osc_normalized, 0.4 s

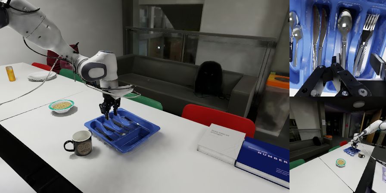R 596 -223 121, 0 -3 -100, -100 -1 0, 57. Camera -8 -841 624, 76 51 -41, 57 -82 2

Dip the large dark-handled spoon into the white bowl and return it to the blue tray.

[0.065, -0.011, -0.069, 0.001, 0.003, 0.005, -0.31]
